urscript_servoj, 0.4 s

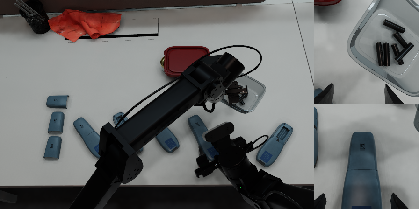R joints 44 87 27 22 15 10, 286 -74 51, 70 38 -60, 47 -88 0, 66. L joints -45 144 143 -64 -9 -45, 425 -91 85, 34 -19 -92, -1 -98 20, 52. Camera 13 8 882, 43 9 -90, 5 -100 -8
servoj([0.7597, 1.5244, 0.4752, 0.3895, 0.2565, 0.1730]) # right
rq_move(63) # right
servoj([-0.7813, 2.5204, 2.4950, -1.1122, -0.1654, -0.7845]) # left
rq_move(103) # left

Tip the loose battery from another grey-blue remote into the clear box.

rq_move(62) # right
servoj([-0.7492, 2.5679, 2.5666, -1.5030, -0.0533, -1.2178]) # left
rq_move(90) # left
